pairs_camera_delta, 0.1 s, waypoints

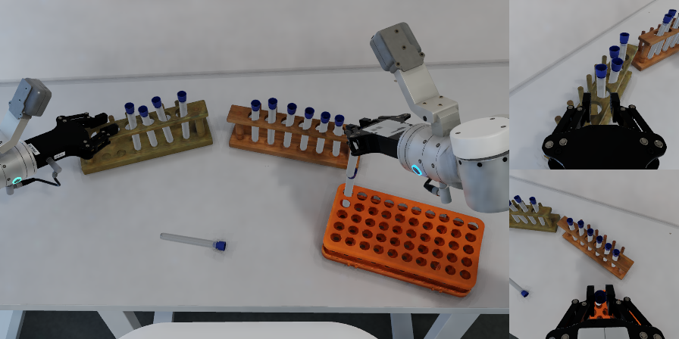R 142 -56 801, -32 -20 92, 90 -38 23, 14. L -246 -74 978, 71 -39 59, 68 60 -43, 23. Camera 878, -3 -56 -83

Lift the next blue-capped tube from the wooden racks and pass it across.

R: position x=+0 y=+0 z=+0 rotation rx=-0.2 ry=-0.1 rz=-0.1 grip=-14 | L: position x=+0 y=+0 z=+0 rotation rx=-0.2 ry=+0.6 rz=+0.3 grip=+1
